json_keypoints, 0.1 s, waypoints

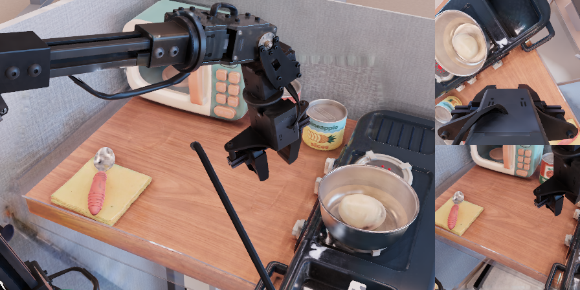R 242 -113 167, 18 -11 -98, -84 51 -21, 26. Camera -185 -274 548, 69 37 -62, 47 -88 0
{"arm": {"points": [220.8, -100.6, 284.1, 261.8, -125.0, 171.5, 223.0, -101.6, 161.9]}}

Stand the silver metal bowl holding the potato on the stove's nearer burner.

{"arm": {"points": [219.9, -77.1, 290.9, 261.2, -100.0, 178.2, 221.1, -77.7, 168.7]}}
